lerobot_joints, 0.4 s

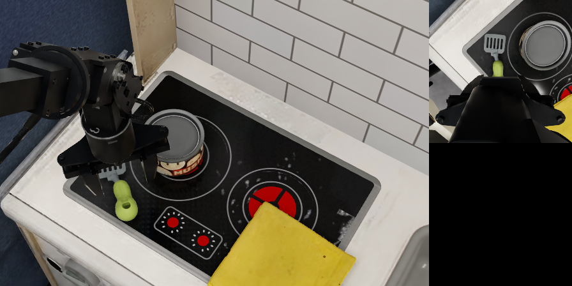R joints 15 7 39 1 42 -38, 250 68 61, 3 1 -100, 79 -61 2, 43. Camera 30 -191 635, 44 30 -84, 56 -83 0
{"j1.pos": 15.4, "j2.pos": 7.3, "j3.pos": 39.0, "j4.pos": 1.3, "j5.pos": 41.9, "j6.pos": -38.0, "grip.pos": 78}

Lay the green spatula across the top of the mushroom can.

{"j1.pos": 15.0, "j2.pos": 15.4, "j3.pos": 40.5, "j4.pos": 1.8, "j5.pos": 34.3, "j6.pos": -39.3, "grip.pos": 78}
